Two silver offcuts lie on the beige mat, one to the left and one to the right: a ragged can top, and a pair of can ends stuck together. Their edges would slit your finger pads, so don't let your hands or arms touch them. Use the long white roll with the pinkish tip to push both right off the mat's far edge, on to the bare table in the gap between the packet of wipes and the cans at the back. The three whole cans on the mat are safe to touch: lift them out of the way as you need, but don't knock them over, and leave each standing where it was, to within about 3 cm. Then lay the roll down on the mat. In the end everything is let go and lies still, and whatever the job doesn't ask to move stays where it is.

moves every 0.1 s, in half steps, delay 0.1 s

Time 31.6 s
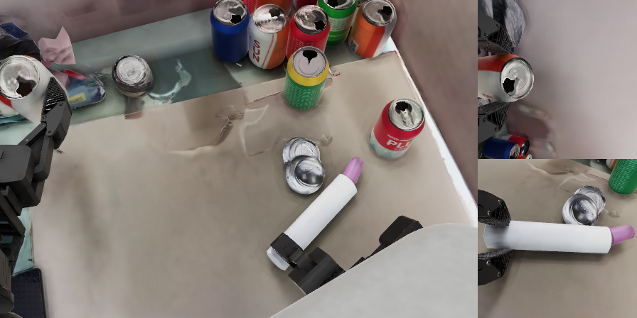C570 R515716292474584547563552442031e590646197 L434656334500525597600500500062e451656191

R478500515498500498490e506518545
R480500517e513520556
R475500519499496496490
R474500517
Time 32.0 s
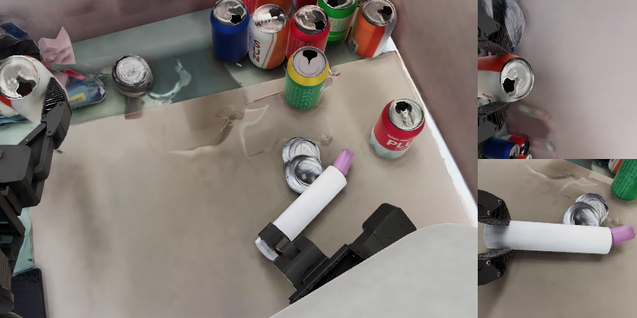C570 R511716295475585546564550442031e589650205 L434656334500525597600500500062e451656191

R473502519498498498490
R475502519496498497490e497514554
R480502516e507512555
R480500516
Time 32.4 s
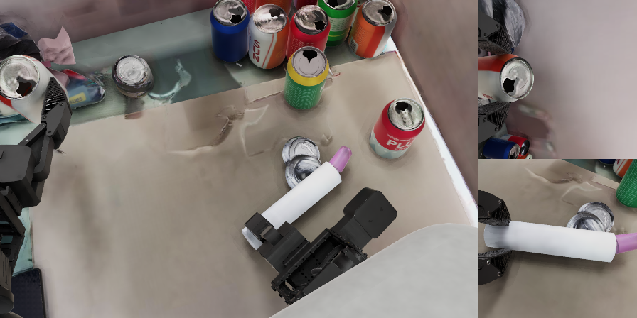C570 R506716299476586545565548441030e586653212 L434656334500525597600500500062e451656191

R478502513498498498490
R476502517e488510543
R473502519498498498490e493508550
R477502519
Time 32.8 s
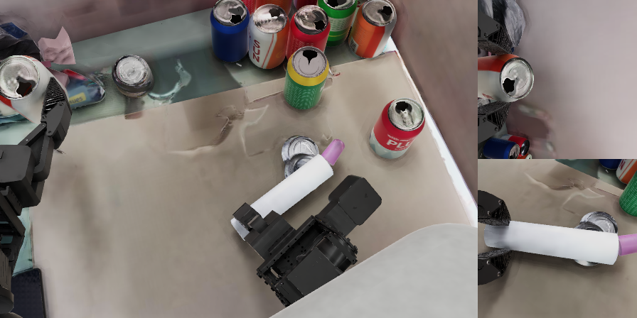C570 R502716303477587544565547441030e585654219 L434656334500525597600500500062e451656191

R482500516
R482502514
R478504513e493502541
R476502517e493502550
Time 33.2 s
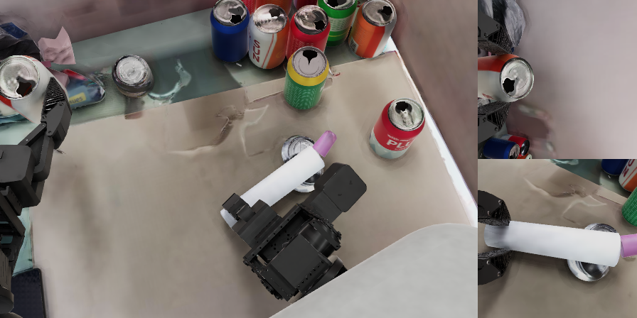C570 R498716306477587543566547441030e582655225 L434656334500525597600500500062e451656191

R477502519
R477502519
R482502514
R482502514e495498538
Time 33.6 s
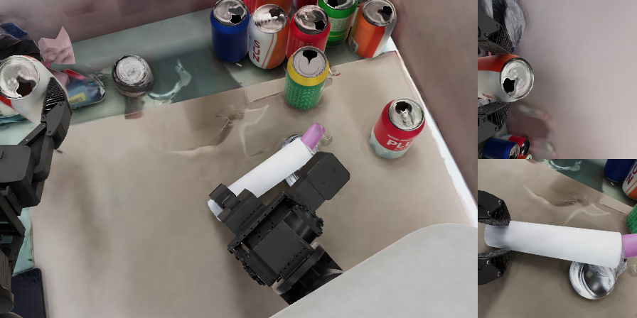C570 R494716310477587544566547441030e579656232 L434656334500525597600500500062e451656191

R480502516e498498542
R479500519502496498490
R479502519
R477502519502498502490
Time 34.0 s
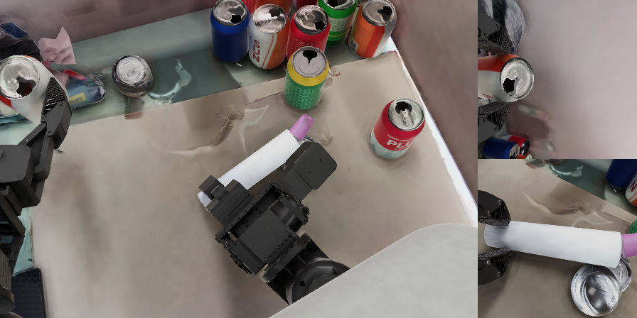C570 R490716314477587544567547442030e577656239 L434656334500525597600500500062e451656191

R482502512e496496530
R486502512e498494534
R482502518502498500490
R479500519504500503490
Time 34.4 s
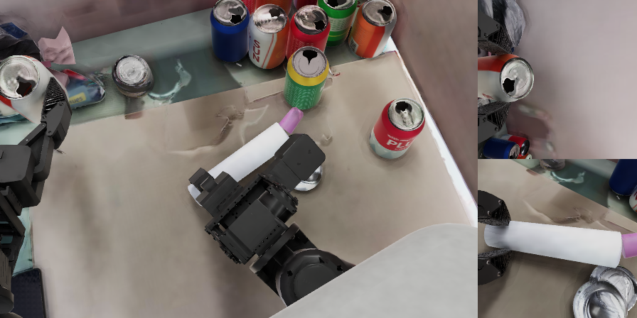C570 R486716317475586544566548443030e575655244 L434656334500525597600500500062e451656191

R478500517
R478502517502500502490e490494531
R482500516e498492534
R486500516504498501490
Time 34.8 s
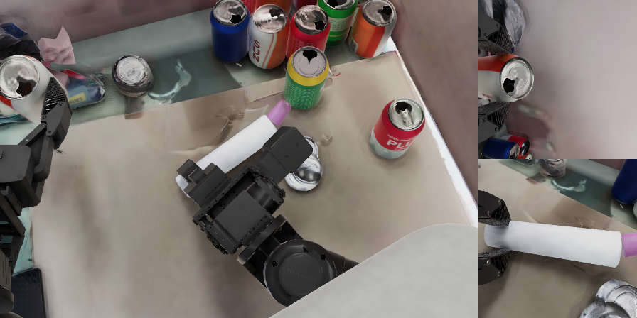C570 R481716320473585545565551443030e572654247 L434656334500525597600500500062e451656191

R482500518504498503490
R480502517503498504490
R479500519503500504490
R481500522503500504490e490492529
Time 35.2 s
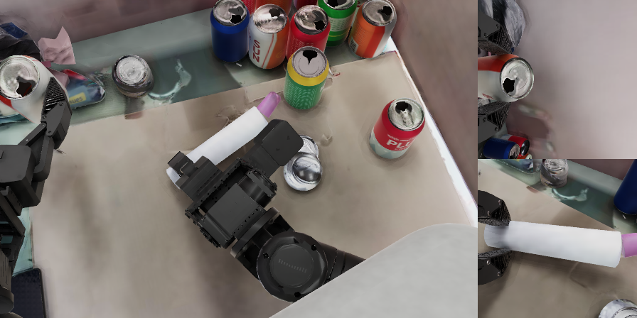C570 R477716324470583547564554446030e570653251 L434656334500525597600500500062e451656191

R484498518e496490532
R485500518504500503490
R482500518505500505490
R480502517505500505490
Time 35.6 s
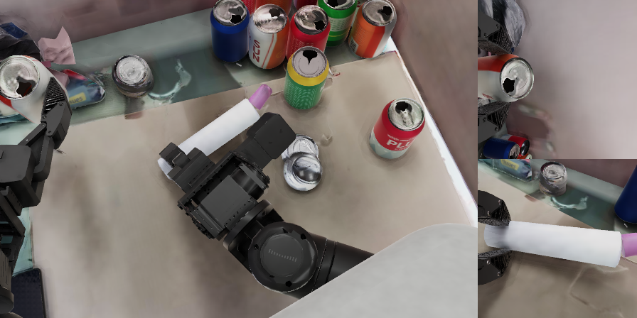C570 R473715328468581549562557447030e569652255 L434656334500525597600500500062e451656191

R479500519503500504490e489490523
R479500519503500504490e490490527
R484498518506498503490
R486502516503498504490
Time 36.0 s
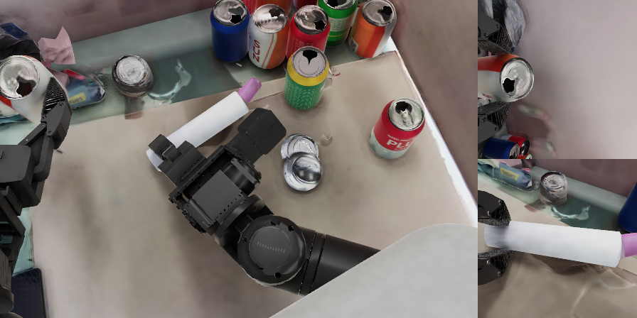C570 R469715332464578552560561449030e566651258 L434656334500525597600500500062e451656191

R480500516505500507490
R481498522505502507490
R479500519505500507490e487490521
R481500524505500507490e489488525
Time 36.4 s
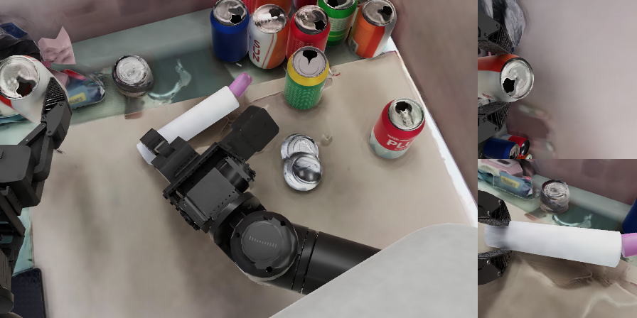C570 R464715335460574554557566451030e564650258 L434656334500525597600500500062e451656191

R485500518506498503490
R486500516505500505490
R480500516507500507490
R479502519507500507490
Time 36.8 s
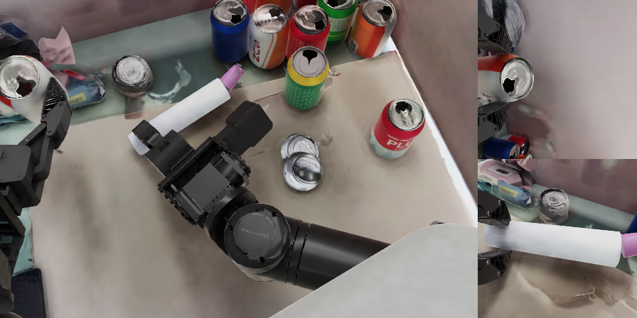C570 R460714338457570557554571454030e561649261 L434656334500525597600500500062e451656191

R479500521505500507490e484490518
R481500522505500507490e485488520
R479496521509500507490
R480500517507500509490
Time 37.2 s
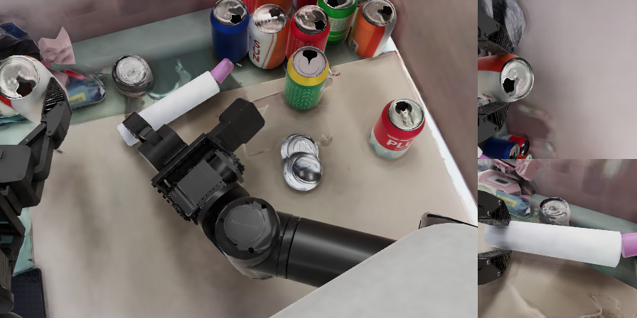C570 R456714343453564560549576458030e558647263 L434656334500525597600500500062e451656191

R480502516505500507490
R503484504
R520466486502502502490e541502509
R534452474504502503490e560506506
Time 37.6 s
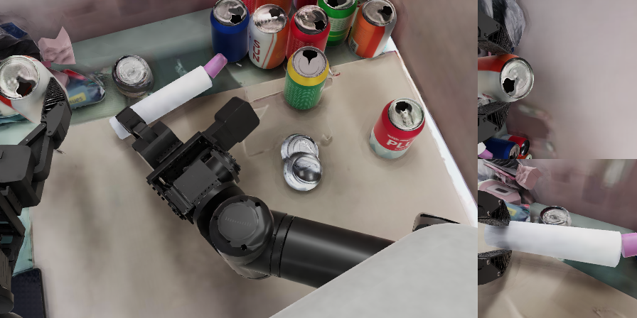C570 R454711344450560562546579460030e558647263 L434656334500525597600500500061e451656191

R535446464506500501490
R527446465506502503490
R525460467503504504490
R515480480
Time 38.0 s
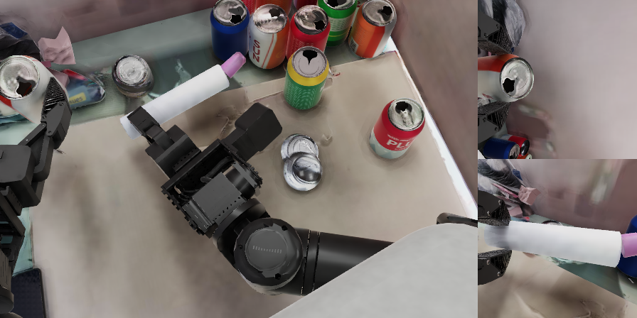C570 R460700339451557566543582462030e568649263 L434656334500525597600500500061e451656191

R508498489
R504504497
R504504499
R504504499
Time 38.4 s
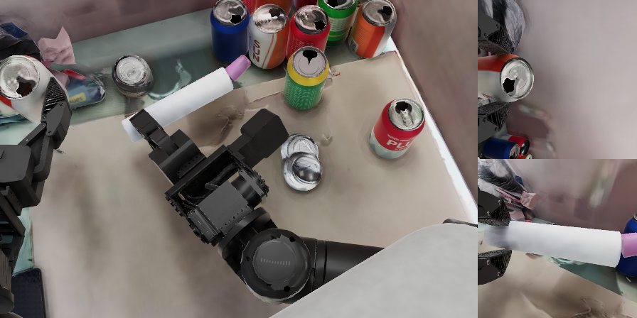C570 R461698337450556566542582462030e570649262 L434656334500525597600500500061e451656191

R504504499
R504504499
R502504498
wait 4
R497500496e500502498
R488498482497496504490e502506488
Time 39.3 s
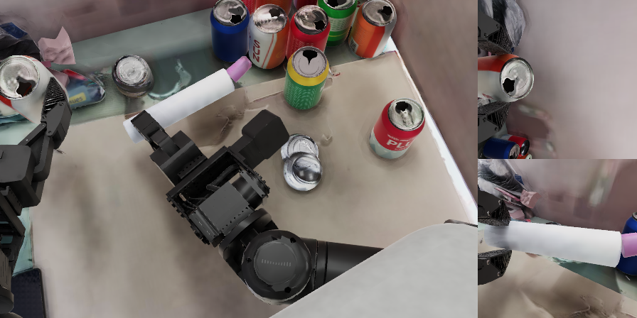C570 R462699337451556566542582462030e570650261 L434656334500525597600500500061e451656191

R476492465493492507490e504512470
R472484452492490511490e506518454
R473476444490490515490e508522441
R480474441490488517490e512522427
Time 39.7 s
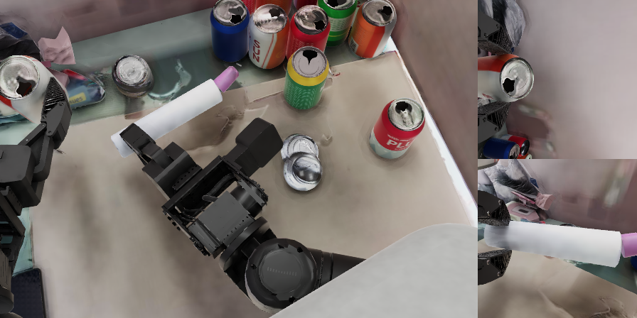C570 R457697329444556561541583462030e571652255 L434656334500525597600500500061e451656191

R495470445492490515490e513520417
R516474454492494511490e516518407
R536480458495496509490e517512399
R561490466497496504490e522506392
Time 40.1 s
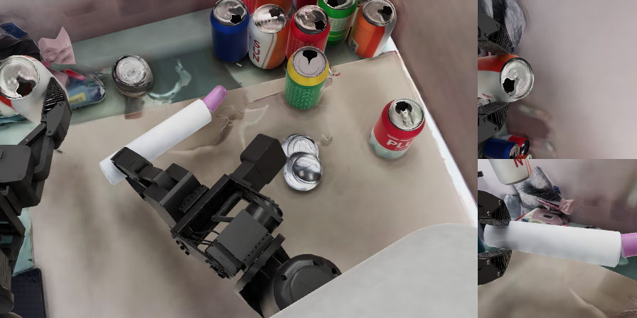C570 R456691317434553553537585461030e574656238 L434656334500525597600500500061e451656191

R585508469499498496490e523498388
R605524469500502488490e523488388
R622540464498502482490e523480390
R633550457497500475490e522472394
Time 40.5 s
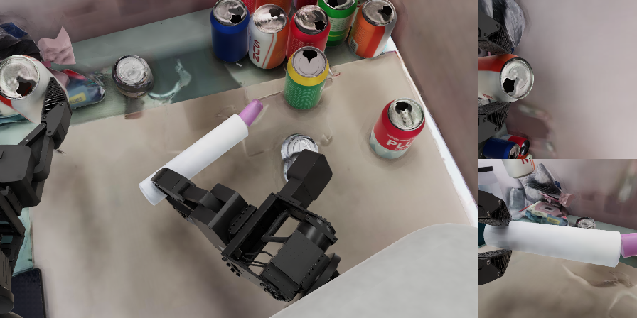C570 R472693310435556551543583463030e578655217 L434656334500525597600500500061e451656191

R641558452496500471490e521466402
R641560444494498469490e520462410
R635558441494498467490e518460422
R625550442494498469490e515462433
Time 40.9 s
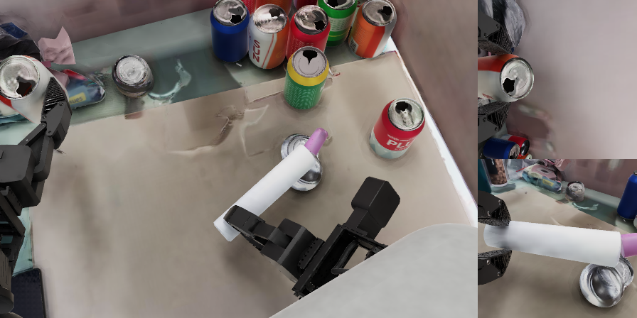C570 R499705299447570548560571463030e582648198 L434656334500525597600500500061e451656191

R604540445493496475490e511466447
R582530458492498481490e507474461
R550516476496500487490e505484478
R519504490e501494490
